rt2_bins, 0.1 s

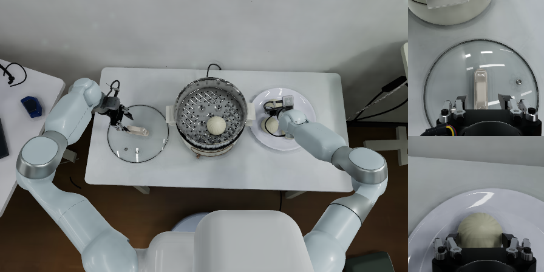R 666 -292 23, 57 4 -82, 8 -100 0, 71. L 536 357 108, -5 -30 -95, -98 17 0, 55. Camera 76 22 1345, 32 1 -95, 2 -100 -1

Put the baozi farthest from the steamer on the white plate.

0 128 128 128 129 127 130 0 128 128 128 128 128 128 98
